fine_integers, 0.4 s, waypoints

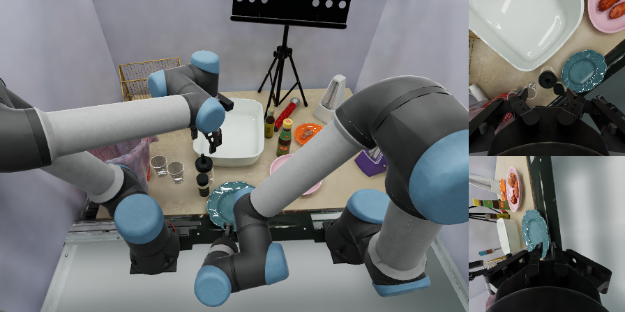R 8 74 64, 72 -14 -68, -67 13 -73, 22. L 276 149 191, -9 11 -99, -75 -66 0, 84. Camera -386 72 867, 67 -3 -75, -5 -100 -1
768,7355,6443,-15866,19248,-8335,2214,27598,14888,19147,-28012,12712,2007,8444

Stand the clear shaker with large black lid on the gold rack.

769,7357,6439,-15866,19250,-8338,2206,27273,15187,16336,-27993,12711,2020,3889
